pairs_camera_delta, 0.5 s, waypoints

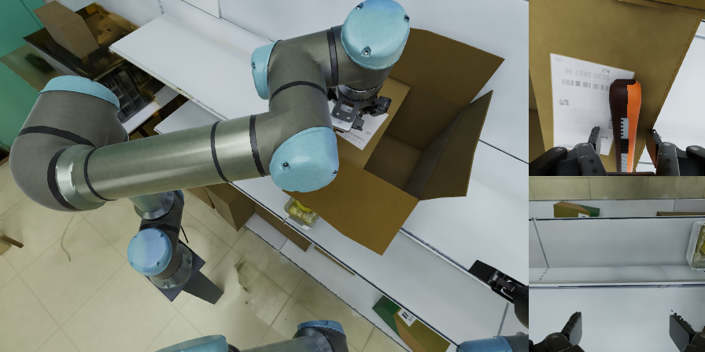R 443 206 500, 29 10 95, -78 -55 30, 87. L 198 -159 616, 22 4 98, -89 -39 22, 51. Camera 1172, 0 -49 -87

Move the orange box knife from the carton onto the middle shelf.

L: position x=-1 y=-1 z=+0 rotation rx=+0.0 ry=+0.0 rz=+0.1 grip=-42
